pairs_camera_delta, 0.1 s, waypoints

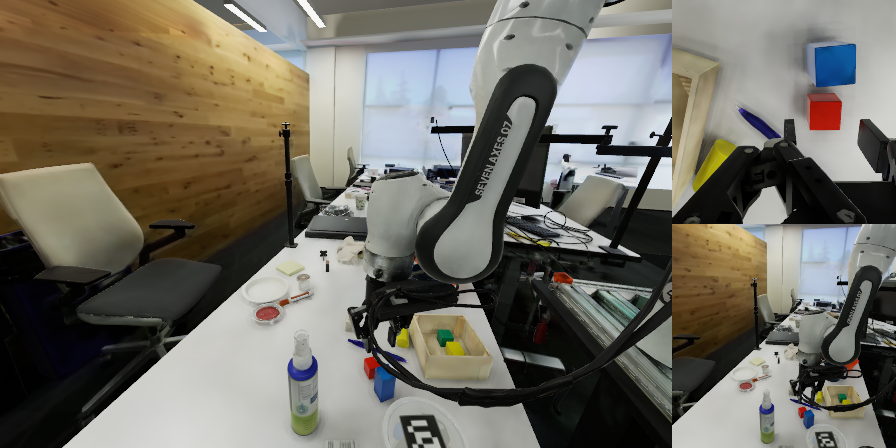R 90 245 523, -2 95 32, -96 8 -28, 50. Camera 486, 1 -94 -33

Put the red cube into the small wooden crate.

position x=-8 y=+12 z=+5 rotation rx=+0.8 ry=-1.0 rz=-0.4 grip=-1
